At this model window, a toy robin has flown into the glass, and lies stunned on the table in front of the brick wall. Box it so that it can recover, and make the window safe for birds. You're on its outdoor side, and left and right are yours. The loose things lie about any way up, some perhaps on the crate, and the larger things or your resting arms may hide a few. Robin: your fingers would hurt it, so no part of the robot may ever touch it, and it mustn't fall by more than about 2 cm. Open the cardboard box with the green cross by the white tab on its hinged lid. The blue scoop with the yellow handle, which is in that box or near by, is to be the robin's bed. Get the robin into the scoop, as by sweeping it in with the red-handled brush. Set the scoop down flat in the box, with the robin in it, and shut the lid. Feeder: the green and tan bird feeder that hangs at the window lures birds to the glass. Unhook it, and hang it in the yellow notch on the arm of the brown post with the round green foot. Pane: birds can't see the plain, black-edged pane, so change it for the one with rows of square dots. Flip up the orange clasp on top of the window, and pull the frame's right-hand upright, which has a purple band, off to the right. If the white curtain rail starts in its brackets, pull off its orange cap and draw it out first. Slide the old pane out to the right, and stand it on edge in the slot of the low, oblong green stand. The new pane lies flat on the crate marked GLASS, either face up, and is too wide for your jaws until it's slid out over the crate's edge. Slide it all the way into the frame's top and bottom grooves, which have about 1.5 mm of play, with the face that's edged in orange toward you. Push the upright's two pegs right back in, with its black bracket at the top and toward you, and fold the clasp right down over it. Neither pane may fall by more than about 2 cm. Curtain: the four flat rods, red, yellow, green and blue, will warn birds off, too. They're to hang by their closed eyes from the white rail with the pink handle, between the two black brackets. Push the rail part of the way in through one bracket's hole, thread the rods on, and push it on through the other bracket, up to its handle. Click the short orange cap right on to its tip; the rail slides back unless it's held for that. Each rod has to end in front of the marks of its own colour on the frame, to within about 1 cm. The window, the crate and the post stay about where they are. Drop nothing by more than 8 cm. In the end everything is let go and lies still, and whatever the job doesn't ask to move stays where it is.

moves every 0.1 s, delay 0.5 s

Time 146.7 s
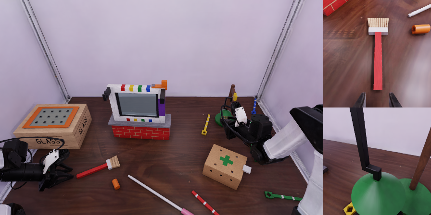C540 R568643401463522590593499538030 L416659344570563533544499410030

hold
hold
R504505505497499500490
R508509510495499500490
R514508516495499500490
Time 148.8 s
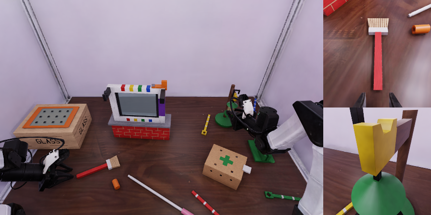C540 R578640411464517592593499537030 L416659344570563533544499410030

R499505499
R500505499
R500504499
R500503500
R500502500
hold
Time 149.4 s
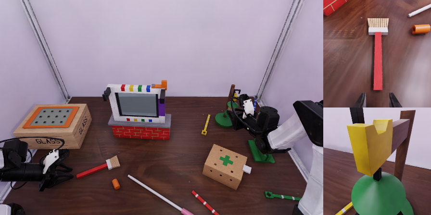C540 R578640411463517591593499538030 L416659344570563533544499410030

hold
hold
hold
R500498501503501500490
R500496502506501500490
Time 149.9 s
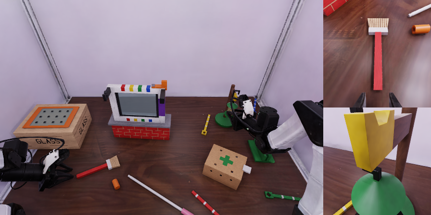C540 R578641411463519591593500538030 L416659344570563533544499410030

R500501502505501500490
R500504501505501500490
R500502500504501499490
R501501500503501499490
R501501499
R501502499501501500490
R501505499
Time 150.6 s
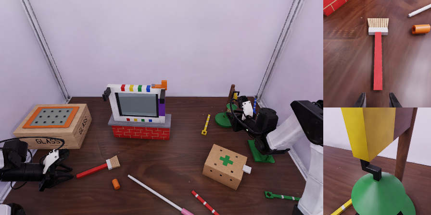C540 R578643411463519591592500538030 L416659344570563533544499410030

R501506498500501500490
R501505498
R501503498
R501503498
R501503498
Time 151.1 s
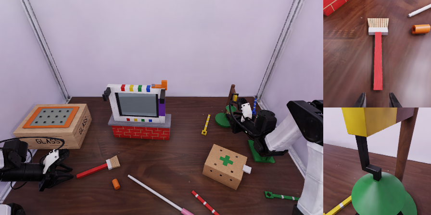C540 R578646411463519591592499538030 L416659344570563533544499410030

R501503498
R501503498
R501503498
R501503498
R500503498
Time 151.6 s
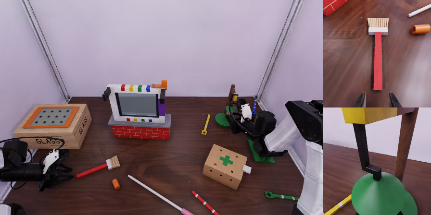C540 R578646411463519591592499538030 L416659344570563533544499410030

R500502497
R500503497
R500502498
R500502498
R500503499
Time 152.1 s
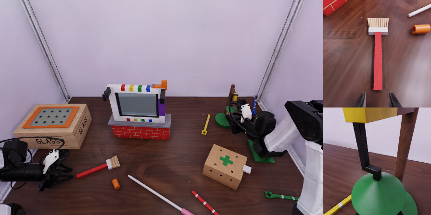C540 R578646412463518591592499538030 L416659344570563533544499410030

R500502499
R500502499
R500502499
R501502499
R501502499
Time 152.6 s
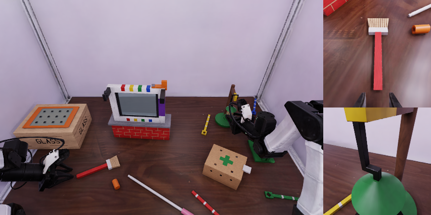C540 R578646411463518591593498538030 L416659344570563533544499410030

R500502499
R500502499
R500502499
R500502499
R500502499
R500502499
R501502499
R500502499498500500533 L502492510499493500500
R500502499498500500533 L504483520497486500500
R499502500499500500531 L506471526502483501500
R499494503 L508464530506484502500
R499489505504500500500 L506460532509484502500
R500488505504500500500 L502472526506487501500
R500489504504500500500 L502469528508486501500
R500489504504500500500 L504465531510485501500
R499489504504500500500 L508456534514485501500
R499489504504500500500 L505458533514486501500
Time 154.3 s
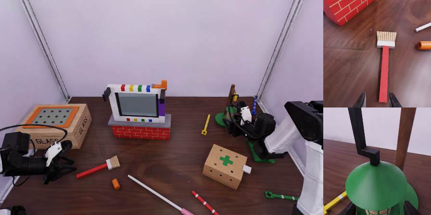C540 R578650410464523590593500537062 L419651348566563542552502415030

R500489504504500500500 L506457533513484499500
R500490504504500500500 L511457532512483498500
R500492503503500500500 L517452532513482497500
R499496501 L511457530513484497500
L513458530512482495500
